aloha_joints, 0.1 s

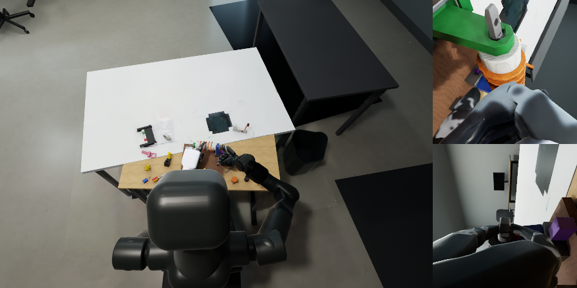R joints -42 -32 41 -12 141 -21 -69, 509 -108 96, 92 40 0, 1 -1 -100, 11, tips -22 110 162, -23 143 179, -27 98 112, -46 102 113, -63 103 107. L joints -17 2 -22 1 84 5 19, 483 -2 115, 54 -72 -43, 48 -16 86, 66, tips 47 96 160, 49 182 162, 42 111 102, 62 113 95, 77 117 89. Camera -27 -37 1125, 47 -3 -88, -4 -100 2
[-0.293, 0.031, -0.388, 0.021, 1.469, 0.081, 0.328, 0.90, 0.047, 0.096, 0.160, 0.049, 0.182, 0.162, 0.042, 0.111, 0.102, 0.062, 0.113, 0.095, 0.077, 0.117, 0.089, -0.728, -0.561, 0.723, -0.204, 2.467, -0.368, -1.200, 0.16, -0.022, 0.110, 0.162, -0.023, 0.143, 0.179, -0.027, 0.098, 0.112, -0.046, 0.102, 0.113, -0.063, 0.103, 0.107]

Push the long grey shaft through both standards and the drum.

[-0.293, 0.031, -0.388, 0.021, 1.469, 0.081, 0.328, 0.98, 0.047, 0.096, 0.160, 0.049, 0.182, 0.162, 0.042, 0.111, 0.102, 0.062, 0.113, 0.095, 0.077, 0.117, 0.089, -0.729, -0.545, 0.730, -0.201, 2.452, -0.386, -1.199, 0.00, -0.022, 0.110, 0.162, -0.023, 0.143, 0.179, -0.027, 0.098, 0.112, -0.046, 0.102, 0.113, -0.063, 0.103, 0.107]
